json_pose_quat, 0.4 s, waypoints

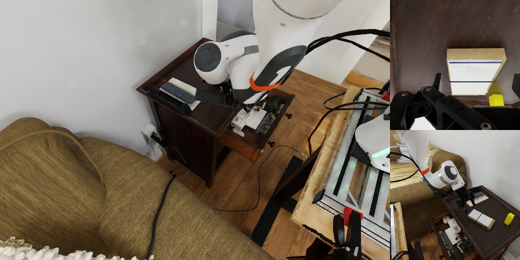R 548 2 51, 21 -60 -77, 94 34 0, 88. Camera 235 540 587, 38 -43 -82, -78 -63 -4
{"arm": {"position": [0.548, 0.002, 0.051], "rotation": [0.274, 0.543, 0.770, -0.194], "gripper": 0.088}}

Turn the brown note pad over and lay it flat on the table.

{"arm": {"position": [0.548, 0.005, 0.054], "rotation": [0.275, 0.541, 0.772, -0.189]}}
